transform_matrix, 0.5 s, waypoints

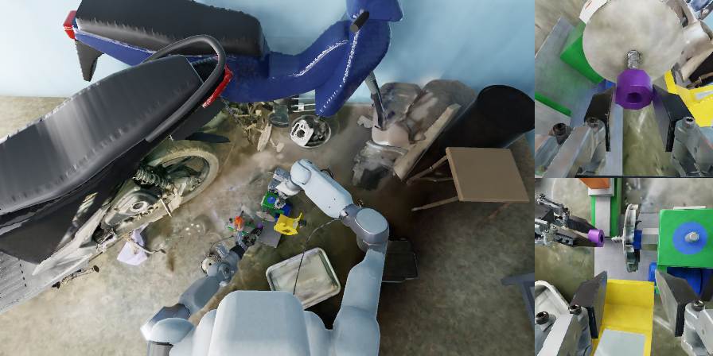R 557 -41 246, -12 33 -94, 94 -27 -21, 41. L 487 28 116, 78 -59 -23, -23 -60 76, 29. Camera 58 -6 1557, 44 0 -90, 2 -100 1
right matrix: 0.324 0.939 -0.117 0.557 0.904 -0.271 0.330 -0.041 0.279 -0.213 -0.937 0.246; gripper: 0.041
left matrix: 0.588 -0.227 0.776 0.487 0.540 -0.604 -0.586 0.028 0.602 0.764 -0.233 0.116; gripper: 0.029

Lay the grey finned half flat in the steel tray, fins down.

right matrix: 0.324 0.939 -0.117 0.557 0.904 -0.271 0.330 -0.041 0.278 -0.213 -0.937 0.246; gripper: 0.040
left matrix: 0.762 0.013 0.648 0.407 0.476 -0.689 -0.546 0.066 0.439 0.724 -0.531 0.106; gripper: 0.017
